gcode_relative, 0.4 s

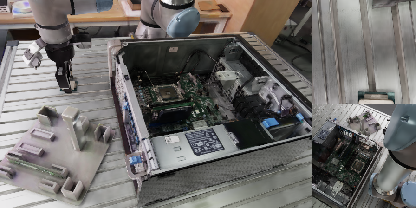R 216 -352 12, 0 0 -100, 99 -12 0, 62. Camera 760 -284 489, -62 30 -73, 30 95 13

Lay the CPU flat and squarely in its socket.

G91 G1 X0.0 Y0.0 Z0.0 A0.2 B0.2 C0.1 S30.1
